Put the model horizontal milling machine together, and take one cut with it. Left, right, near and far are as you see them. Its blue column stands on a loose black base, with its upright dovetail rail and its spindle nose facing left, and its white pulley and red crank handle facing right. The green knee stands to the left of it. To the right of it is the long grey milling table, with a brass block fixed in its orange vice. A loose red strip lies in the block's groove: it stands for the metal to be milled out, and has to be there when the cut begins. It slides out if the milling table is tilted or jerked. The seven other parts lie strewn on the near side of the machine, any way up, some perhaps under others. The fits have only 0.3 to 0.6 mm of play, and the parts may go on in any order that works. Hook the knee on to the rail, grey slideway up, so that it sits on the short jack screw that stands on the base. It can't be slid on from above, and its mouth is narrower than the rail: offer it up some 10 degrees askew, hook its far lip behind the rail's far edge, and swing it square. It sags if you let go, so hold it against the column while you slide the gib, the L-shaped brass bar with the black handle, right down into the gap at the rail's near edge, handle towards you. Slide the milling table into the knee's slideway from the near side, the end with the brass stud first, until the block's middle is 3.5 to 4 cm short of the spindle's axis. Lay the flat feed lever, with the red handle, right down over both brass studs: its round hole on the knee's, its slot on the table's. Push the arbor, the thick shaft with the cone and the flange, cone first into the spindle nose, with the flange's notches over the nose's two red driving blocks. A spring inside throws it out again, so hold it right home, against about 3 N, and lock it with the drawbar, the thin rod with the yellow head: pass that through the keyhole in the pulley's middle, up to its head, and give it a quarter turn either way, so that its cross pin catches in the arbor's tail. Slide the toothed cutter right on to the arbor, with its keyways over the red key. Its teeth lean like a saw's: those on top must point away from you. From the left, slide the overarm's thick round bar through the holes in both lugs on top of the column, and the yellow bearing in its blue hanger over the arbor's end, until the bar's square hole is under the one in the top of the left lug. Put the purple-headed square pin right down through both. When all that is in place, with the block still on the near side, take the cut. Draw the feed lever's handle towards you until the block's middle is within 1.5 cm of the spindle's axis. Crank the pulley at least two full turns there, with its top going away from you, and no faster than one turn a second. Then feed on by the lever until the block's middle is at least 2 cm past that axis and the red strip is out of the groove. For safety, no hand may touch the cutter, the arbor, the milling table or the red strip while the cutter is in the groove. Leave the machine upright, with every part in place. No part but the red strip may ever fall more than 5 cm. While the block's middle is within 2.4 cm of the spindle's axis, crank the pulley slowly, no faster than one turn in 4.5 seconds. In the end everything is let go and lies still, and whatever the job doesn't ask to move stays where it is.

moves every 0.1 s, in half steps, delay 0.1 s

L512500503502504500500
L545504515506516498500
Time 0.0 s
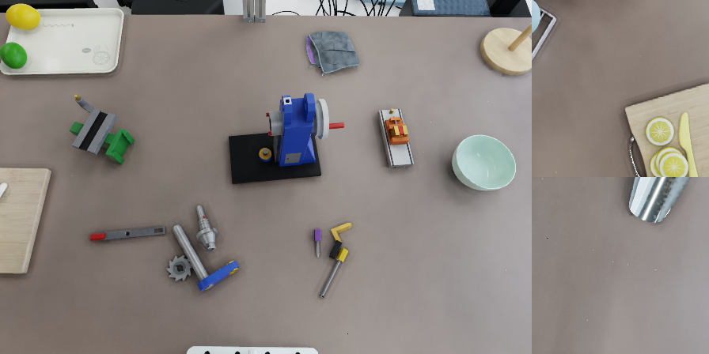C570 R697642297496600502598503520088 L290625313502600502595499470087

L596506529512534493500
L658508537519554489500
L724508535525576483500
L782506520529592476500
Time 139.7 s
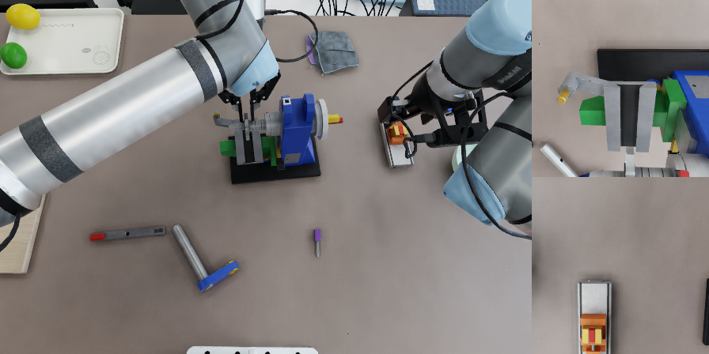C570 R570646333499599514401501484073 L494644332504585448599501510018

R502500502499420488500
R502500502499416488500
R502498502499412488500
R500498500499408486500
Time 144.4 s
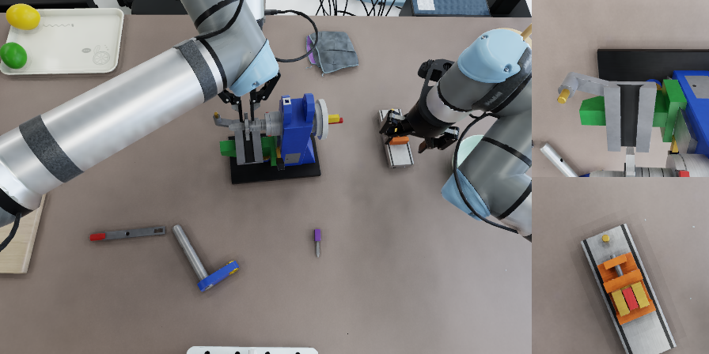C570 R580672332500600503597500476073 L494644332504585448599501510018

R525550489496442500500
R520542491496454500500
R514532491496466500500
R510522493498478500500
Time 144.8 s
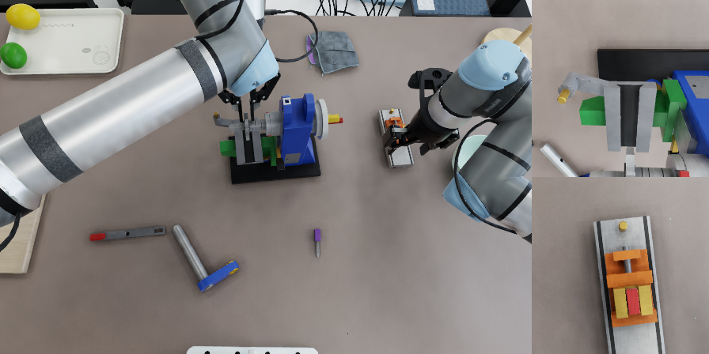C570 R583678331500600501600500500073 L494644332504585448599501510018

R506514494498488500500
R502508496498494500500
R500506496
R500504496
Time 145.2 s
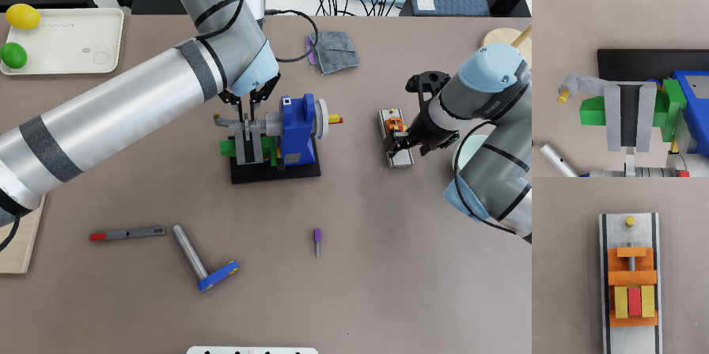C570 R584680331500600501600500507073 L494644333504585448599501510018

R500504498
R498504498
hold
hold
hold
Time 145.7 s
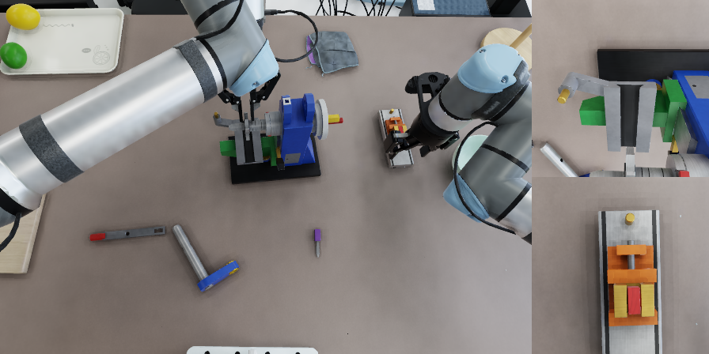C570 R584680331500600500600500508073 L494644333504585448599501510018

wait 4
R499498520
R495498558
R494498578
R496496572
R497496552
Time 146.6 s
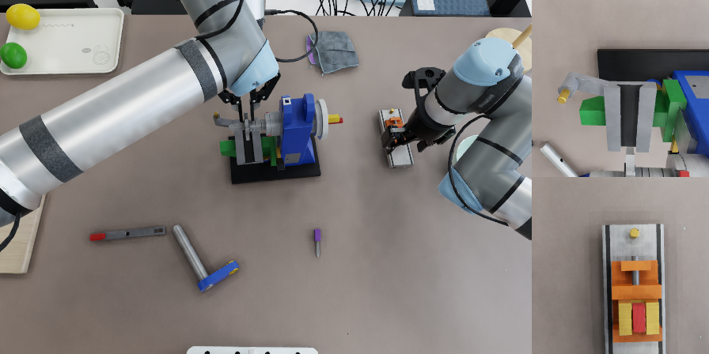C570 R583681335500600500600500508073 L494644333504585448599501510018

R500498530
R501498516
R502498508
hold
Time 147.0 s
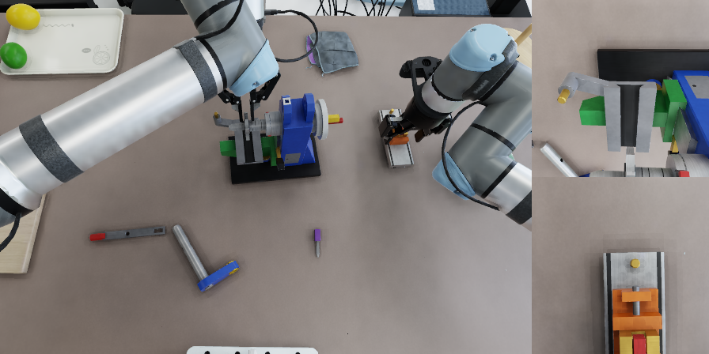C570 R583680340500600500600500508073 L494644333504585448599501510018

hold
R502500496
R502500494
R500500494
R500502494
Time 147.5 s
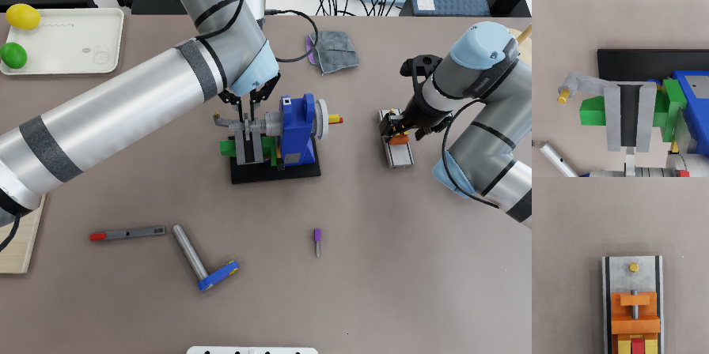C570 R583680341500600500600500508073 L494644333504585448599501510018

R500502496
hold
hold
hold
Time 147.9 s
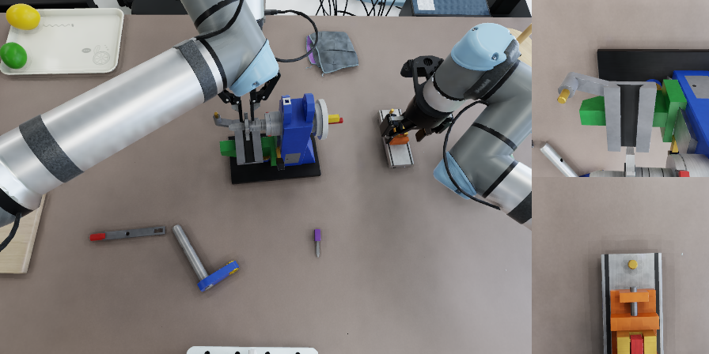C570 R583680340500600500600500508073 L494644333504585448599501510018

hold
R500516502
R500544502
R500558502
R498552502
R498536502
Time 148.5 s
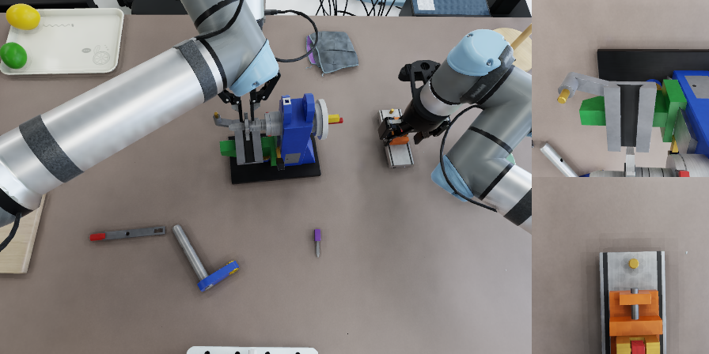C570 R583684340500600500600500508073 L494644333504585448599501510018

R498520502
R498510502
R498504502
hold
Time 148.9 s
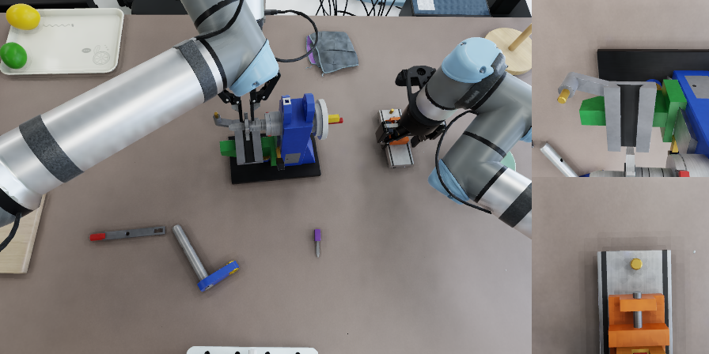C570 R583688340500600500600500508073 L494644333504585448599501510018

hold
hold
hold
R500498500500498500460
R502498500500498500460
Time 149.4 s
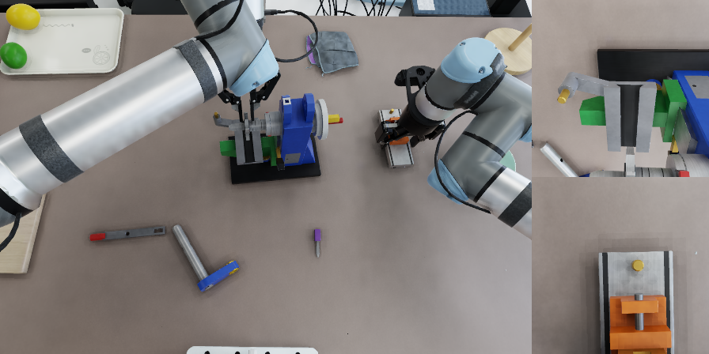C570 R583688340500600500600500508073 L494644333504585448599501510018

R502498500500498500460
hold
R502498500500500500460
R502498500500500500460
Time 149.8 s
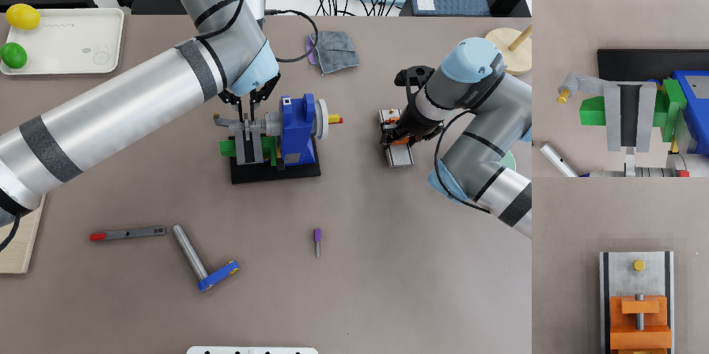C570 R583688340500600500600500508057 L494644333504585448599501510018

R502500500500502500460
R500482502500500500460
R500448502
R498432500
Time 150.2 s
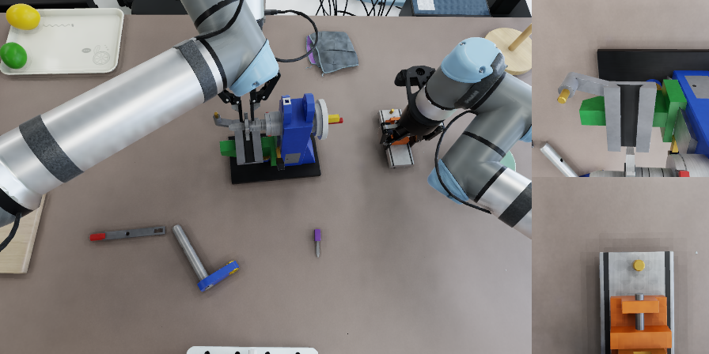C570 R583687340500600500600500508057 L494644333504585448599501510018

R500438500
R500456500
R500474500
R500488500
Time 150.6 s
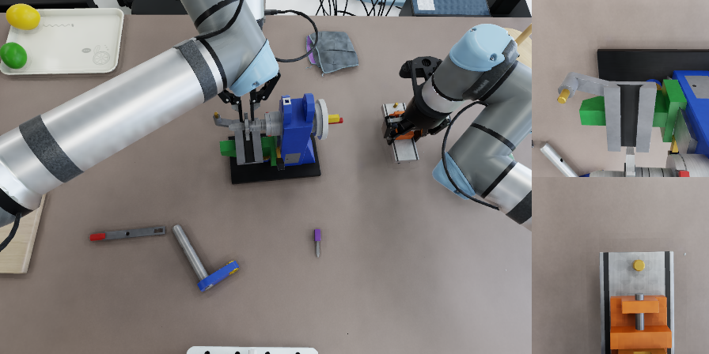C570 R583680340500600500600500509057 L494644333504585448599501510018

R500494500
hold
hold
hold
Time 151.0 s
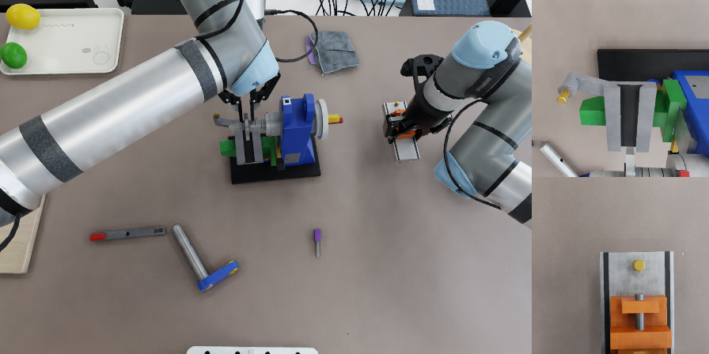C570 R583679340500600500600500509057 L494644333504585448599501510018

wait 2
L500490500502502500500
L498466498506508498500
L494430492514518495500
L483392487520528493500
L473360478528536492500
L460340468531540490500
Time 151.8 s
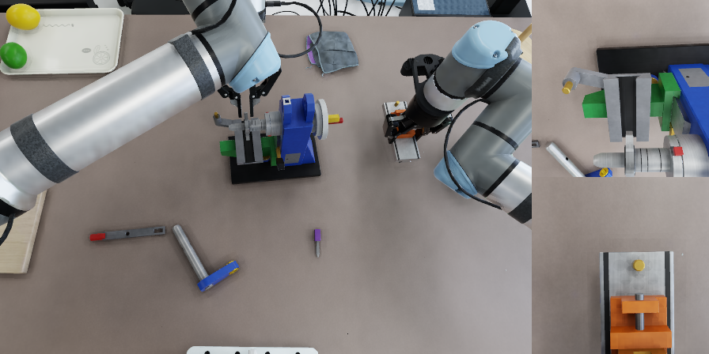C570 R583679340500600500600500509057 L493636332503588452600499504018

L452336461532542492500
L448350459530538492500
L454382465524530495500
L464420474516520497500
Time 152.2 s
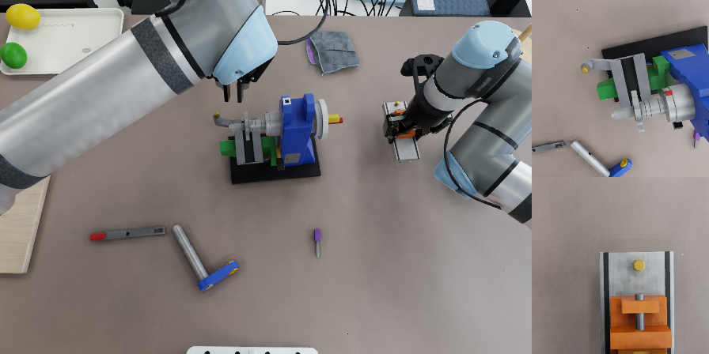C570 R583679340500600500600500509057 L489618328499593463599496487018

L477454483510512499500
L487476491506506500500
L494488496
L496494498
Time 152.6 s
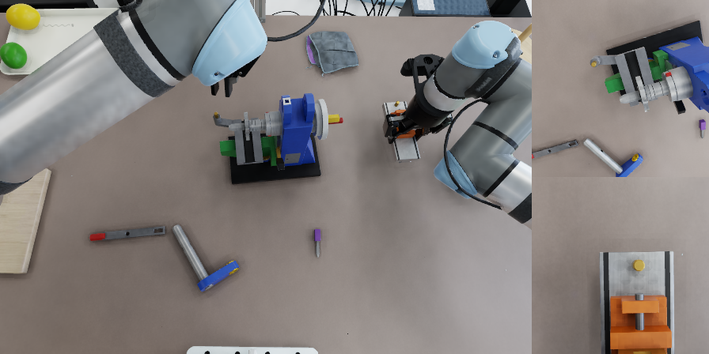C570 R583679340500600500600500509057 L485610325498595468598496480018

hold
hold
hold
hold
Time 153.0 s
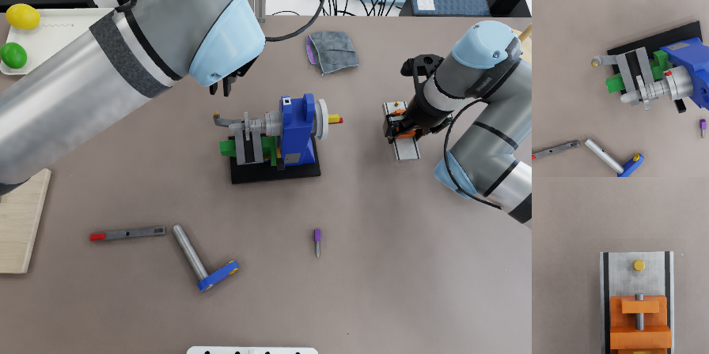C570 R583679340500600500600500509057 L485610325498595469598496480018

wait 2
L498508500500502500500
L492528500502510500500
L482556501508520498500
L470592500514532495500
L460628496520544495500
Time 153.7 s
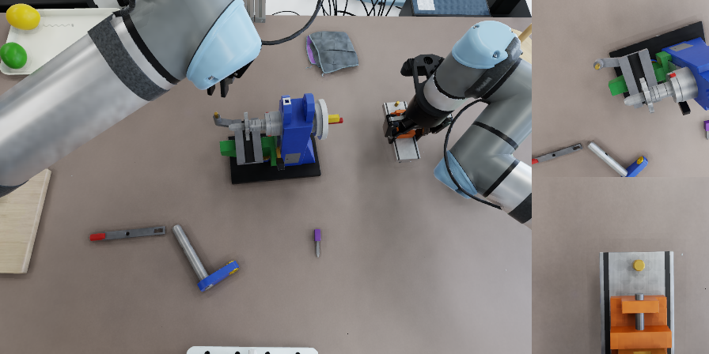C570 R583679340500600500600500509057 L483612326497595470597496477018

L450656493526556493500
L441678487531566490500
L437692480537574488500
L434696470541580486500
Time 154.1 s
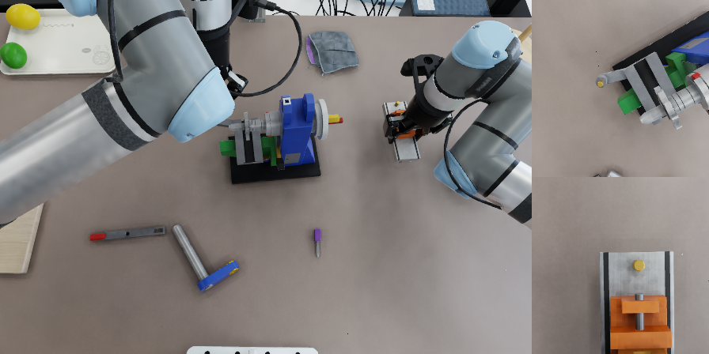C570 R583679340500600500600500509057 L477630326494598481590497456018

L436688460547584483500
L437674447551586481500
L440652435553584479500
L444624425555582479500
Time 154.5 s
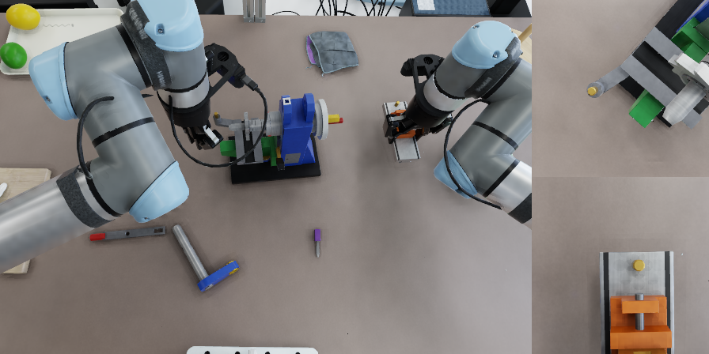C570 R583679340500600500600500509057 L469653322497600501570503428018

L447592417555576477500
L449560411555570477500
L451530409555564475500
L453504409551556475500
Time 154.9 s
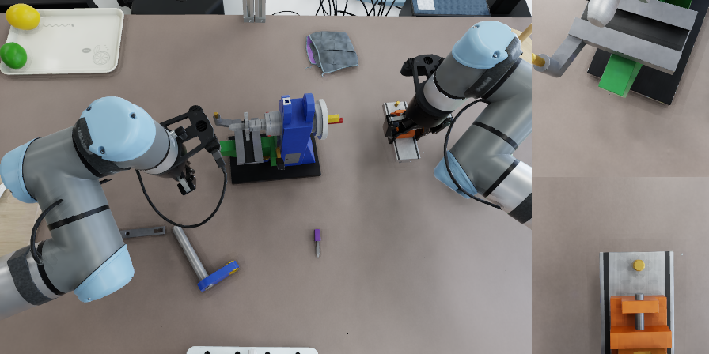C570 R583679340500600500600500509057 L462666313510597523544516412018

L457482412547548475500
L459466420543540478500
L464460430537532480500
L471460444529526482500
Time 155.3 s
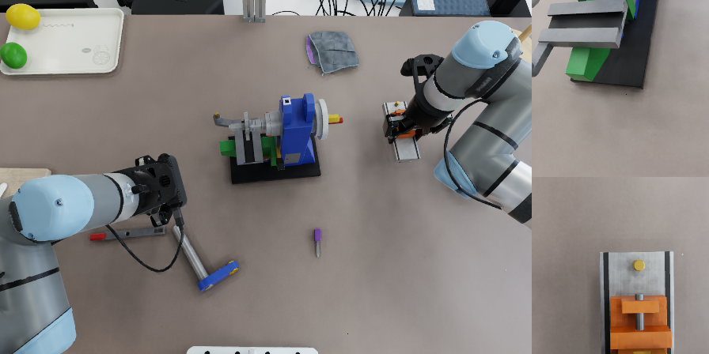C570 R583679340500600500600500509057 L456665303526589538527531409018

L480466457521518487500
L488476473514512491500
L495486482508506496500
L499492490
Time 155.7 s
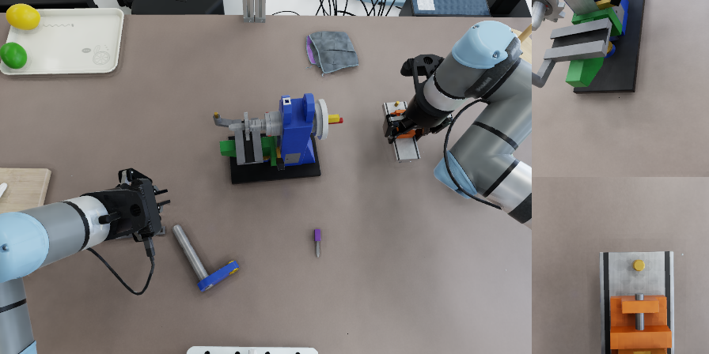C570 R583679340500600500600500509057 L453661298535583544521539410018

L502496492
L504498494
L504500496
L504500496
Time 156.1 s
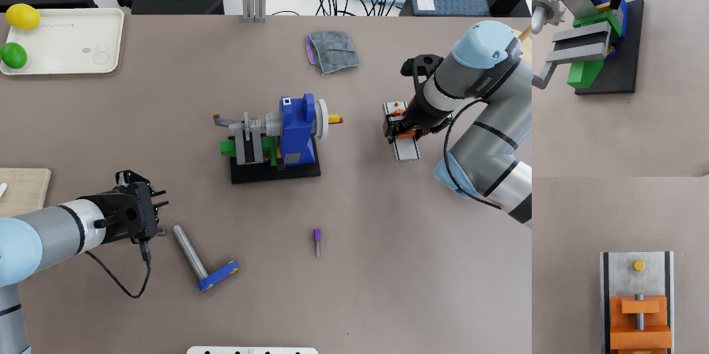C570 R583679340500600500600500509057 L452661297535582545521540411018

L504500498
hold
hold
hold
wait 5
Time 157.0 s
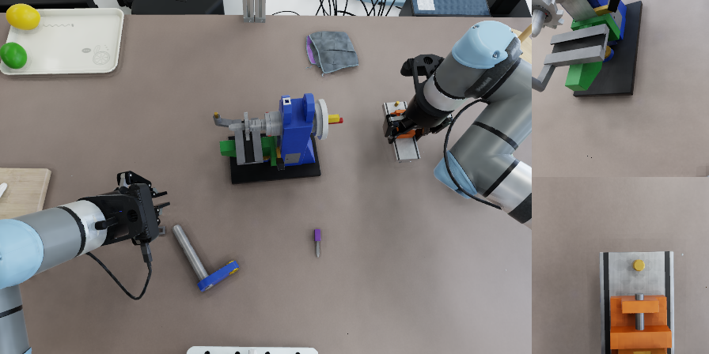C570 R583679340500600500600500509057 L453660297536582545521540411018

hold
R483494487
R445478453
R396454404
R357428352500498498490
R341408315
R375424345
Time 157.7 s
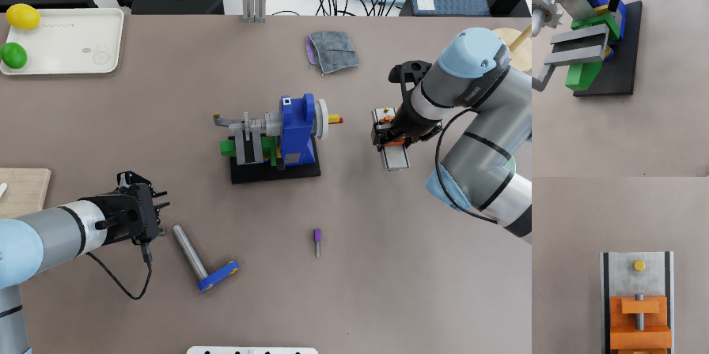C570 R572674331500600500600500509057 L453660297536582545521540411018

R391420348
R423436378
R449454413
R471470444
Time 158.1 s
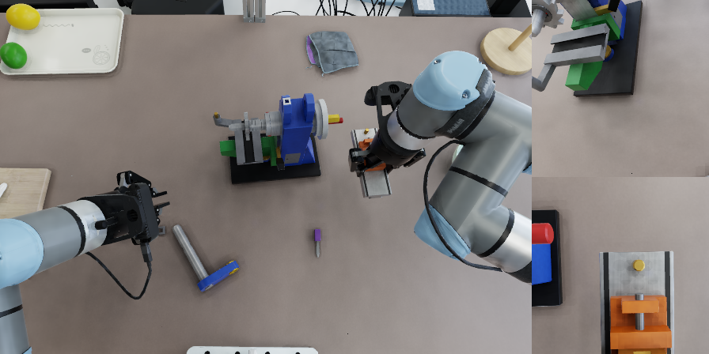C570 R558665313500600500600500510057 L453660297536582545521540411018

R486484469
R495492484
R500498492
R502500496
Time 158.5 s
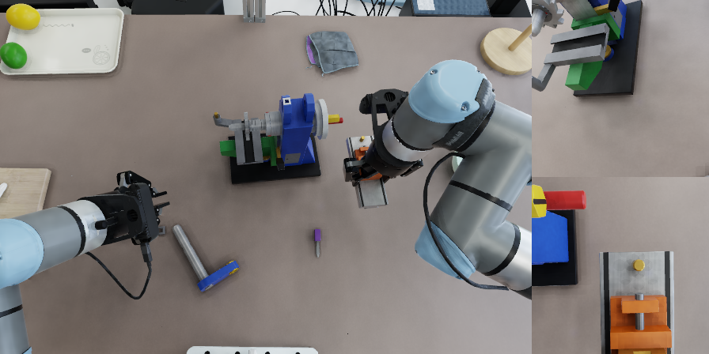C570 R555662308500600500600500510057 L453660297536582545521540411018

hold
hold
R479508483
R423522442
R351536382
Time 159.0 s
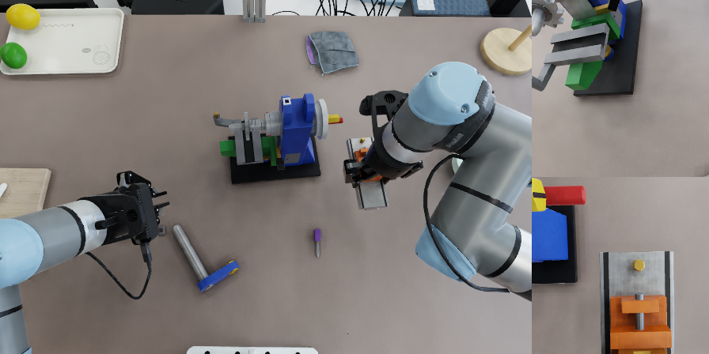C570 R554662306501600500600499510057 L453661297535582545521540411018

R288540324
R317532346
R312526328502498502490
R347516352
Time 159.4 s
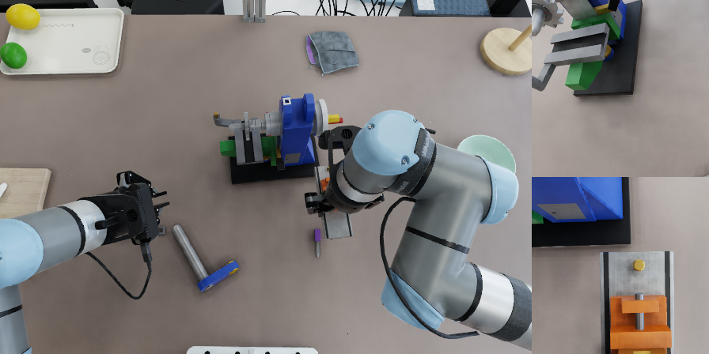C570 R535667290501600500600499510057 L453661297535582545521540411018

R390510390
R428504428
R460500462
R479500483
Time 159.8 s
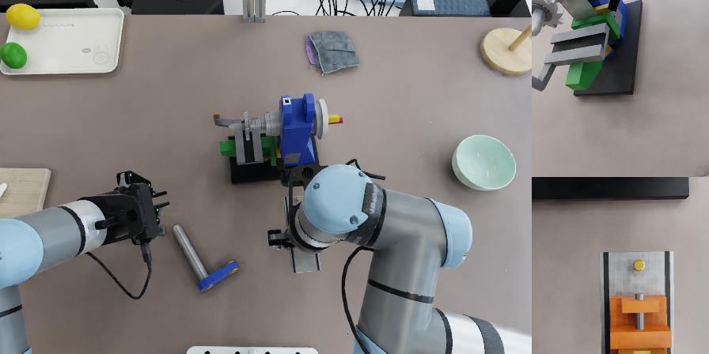C570 R520668276501600501599499510057 L453661297535582545521540411018

R490498495
hold
R504500506
R506500508
